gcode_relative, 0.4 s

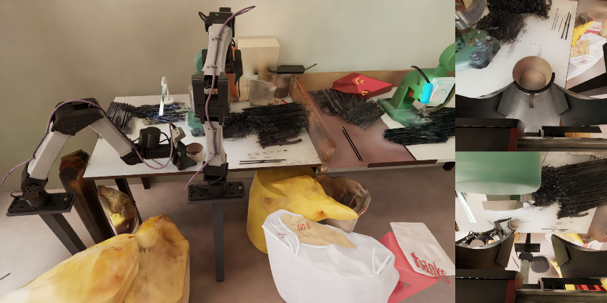R 280 -355 316, 47 1 -88, -1 -100 -1, 87. L 203 -213 18, 32 -91 -27, -94 -33 0, 87. Camera -640 -297 818, 73 -6 -68, -8 -100 0

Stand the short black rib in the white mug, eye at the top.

T1 G91 G1 X-1.9 Y2.2 Z0.6 A0.0 B-0.4 C0.3 S87.0
T2 G91 G1 X-14.0 Y37.9 Z20.0 A0.9 B0.6 C2.2 S86.6
